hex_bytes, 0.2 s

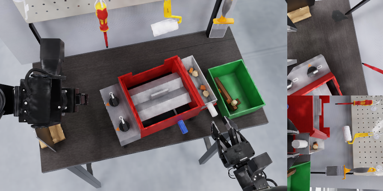R 227 839 262, -39 0 92, 92 1 39, 35. L -184 705 288, 6 92 39, 100 -5 -4, 49. Camera 953, 0 92 39, 100 0 0

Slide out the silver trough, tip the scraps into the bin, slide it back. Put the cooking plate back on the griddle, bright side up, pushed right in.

800800800800800800A8C7C86EE7F887A7E971687F
